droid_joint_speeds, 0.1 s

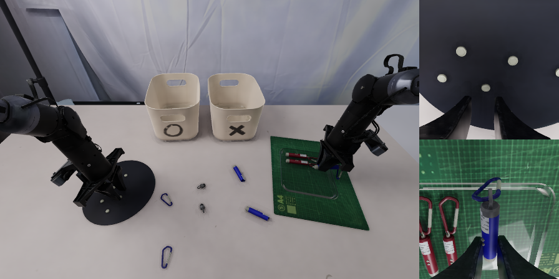R joints -7 116 -75 10 61 87, 355 -316 63, -6 15 -99, -98 20 9, 12. L joints 0 108 -54 -21 49 -63, 290 240 36, -6 -26 -96, 98 -22 -1, 22. Camera -9 1 493, 74 -1 -68, -1 -100 0

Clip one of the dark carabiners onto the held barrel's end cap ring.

[-0.01, -0.03, 0.03, 0.02, -0.03, -0.01, 1.00, 0.00, 0.00, 0.00, 0.00, 0.00, 0.00, 0.79]
